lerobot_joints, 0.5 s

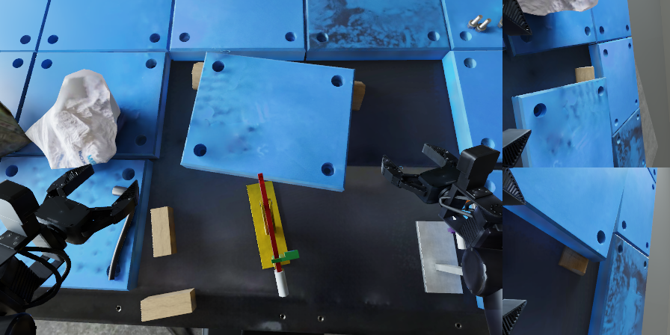R joints 26 -16 -13 -102 -6 15 27, 376 -331 133, 77 23 -60, 29 -96 0, 103. L joints 53 9 27 -134 10 21 -31, 273 326 245, 78 -24 -58, -29 -96 0, 103. Camera 161 19 764, 24 4 -97, 4 -100 -4
{"right_j1.pos": 26.4, "right_j2.pos": -16.2, "right_j3.pos": -12.7, "right_j4.pos": -102.0, "right_j5.pos": -5.9, "right_j6.pos": 15.4, "right_j7.pos": 26.7, "right_grip.pos": 100, "left_j1.pos": 52.8, "left_j2.pos": 8.7, "left_j3.pos": 27.2, "left_j4.pos": -134.2, "left_j5.pos": 10.3, "left_j6.pos": 20.8, "left_j7.pos": -31.4, "left_grip.pos": 100}

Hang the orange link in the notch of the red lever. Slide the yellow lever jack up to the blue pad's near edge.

{"right_j1.pos": 35.1, "right_j2.pos": -19.6, "right_j3.pos": -20.8, "right_j4.pos": -118.5, "right_j5.pos": -12.2, "right_j6.pos": 33.1, "right_j7.pos": 25.6, "right_grip.pos": 53, "left_j1.pos": 55.9, "left_j2.pos": 18.1, "left_j3.pos": 18.2, "left_j4.pos": -128.2, "left_j5.pos": 5.5, "left_j6.pos": 10.7, "left_j7.pos": -31.6, "left_grip.pos": 54}
